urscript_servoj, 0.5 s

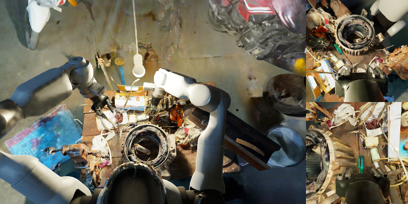R joints -140 -83 63 66 81 -21 -64, 468 -36 107, -35 25 -90, 93 -1 -36, 37. L joints 100 55 -59 -99 -60 -7 73, 392 158 324, -18 -25 -95, -82 57 1, 40. Camera -2 -31 1217, 46 -2 -89, -2 -100 2
servoj([-2.4408, -1.4561, 1.1032, 1.1515, 1.4202, -0.3582, -1.1207]) # right
rq_move(162) # right
servoj([1.7447, 0.9675, -1.0278, -1.7210, -1.0406, -0.1147, 1.2675]) # left
rq_move(155) # left

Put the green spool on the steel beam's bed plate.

servoj([-2.5262, -1.4383, 1.1904, 1.1233, 1.3439, -0.4073, -1.0980]) # right
rq_move(161) # right
rq_move(154) # left
